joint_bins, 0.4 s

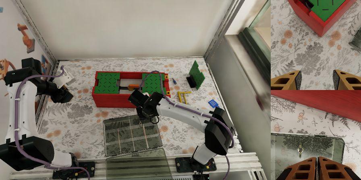R joints 51 96 73 -56 13 38, 246 -66 103, 30 0 -95, 20 -98 7, 2. L joints 14 86 94 -84 25 62, 300 306 248, 32 -38 -87, -77 -64 0, 41. Camera -102 16 879, 54 -3 -84, -5 -100 1

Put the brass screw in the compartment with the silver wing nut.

131 127 112 141 131 135 0 128 128 128 128 128 128 111
